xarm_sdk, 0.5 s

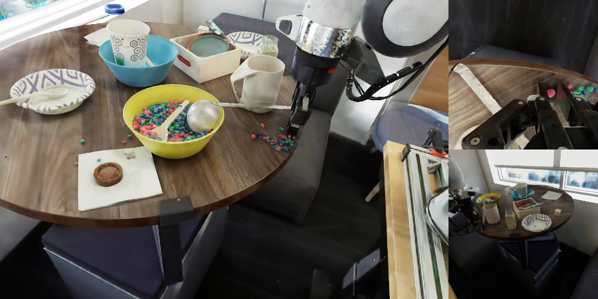R 376 0 15, 0 0 -100, -16 99 0, 16. Camera 362 524 382, 21 -71 -67, -92 -37 10
arm.set_servo_cartesian([376.5, -0.3, 15.1, 179.9, -0.1, -170.6])
arm.set_gripper_position(157)

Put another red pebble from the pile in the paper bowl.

arm.set_servo_cartesian([378.6, -0.3, 15.2, 179.9, 0.1, -170.6])
arm.set_gripper_position(147)
